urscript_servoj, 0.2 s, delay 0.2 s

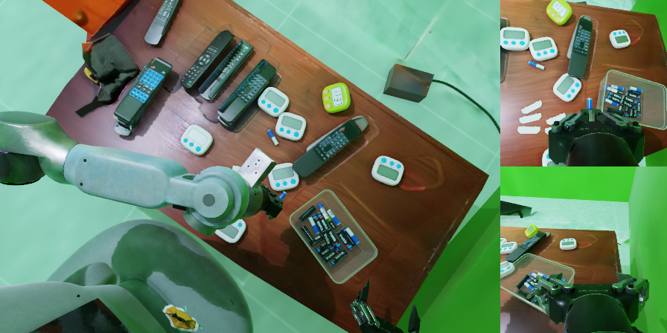R joints -88 70 47 106 11 -24 -28, 420 -320 146, 78 24 -58, 28 -96 -3, 103. L joints 38 -66 26 -106 -104 25 -75, 395 -18 122, 33 -22 -92, 3 -97 24, 9. Camera 282 -40 1012, 13 13 -98, 70 -71 0
servoj([-1.5317, 1.2241, 0.8266, 1.8549, 0.1941, -0.4240, -0.4922]) # right
rq_move(0) # right
servoj([0.6574, -1.1582, 0.4587, -1.8541, -1.8128, 0.4421, -1.3046]) # left
rq_move(233) # left

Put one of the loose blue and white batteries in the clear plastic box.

servoj([0.5586, -1.2174, 0.5480, -1.7531, -1.8038, 0.4778, -1.1948]) # left
rq_move(255) # left
